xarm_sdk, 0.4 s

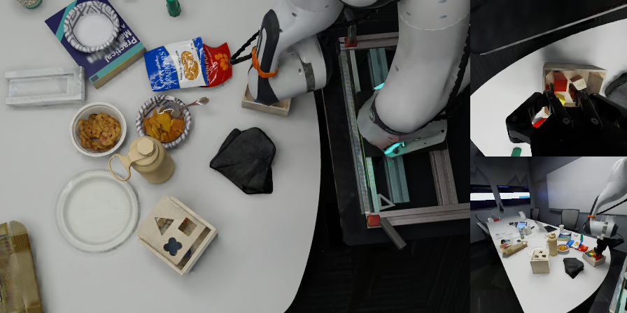R 235 -174 72, 0 -1 -100, 30 95 -1, 37. Camera 409 295 1403, -2 -19 -98, -100 10 0
arm.set_servo_cartesian([235.2, -174.2, 71.8, -179.7, 0.3, 162.7])
arm.set_gripper_position(358)

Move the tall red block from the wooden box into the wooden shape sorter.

arm.set_servo_cartesian([233.7, -173.1, 57.0, -179.7, 0.1, 162.3])
arm.set_gripper_position(361)
